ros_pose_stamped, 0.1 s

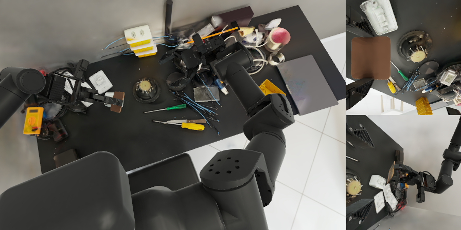R 444 -202 215, -6 96 -28, 100 7 2, 105. L 418 6 125, -21 -66 -72, -49 -56 66, 91. Camera 105 -143 887, 24 -8 -97, -31 -95 0
right_pose: {position: {x: 0.4442, y: -0.2022, z: 0.2147}, orientation: {x: -0.542, y: -0.590, z: -0.414, w: 0.431}}
right_gripper: {position: 0.1050}
left_pose: {position: {x: 0.4177, y: 0.0059, z: 0.1254}, orientation: {x: 0.884, y: -0.280, z: -0.002, w: 0.375}}
left_gripper: {position: 0.0908}

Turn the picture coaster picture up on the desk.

right_pose: {position: {x: 0.4498, y: -0.2025, z: 0.2214}, orientation: {x: -0.525, y: -0.548, z: -0.457, w: 0.464}}
right_gripper: {position: 0.1045}
left_pose: {position: {x: 0.4301, y: -0.0405, z: 0.1540}, orientation: {x: 0.852, y: -0.201, z: 0.000, w: 0.483}}
left_gripper: {position: 0.0799}
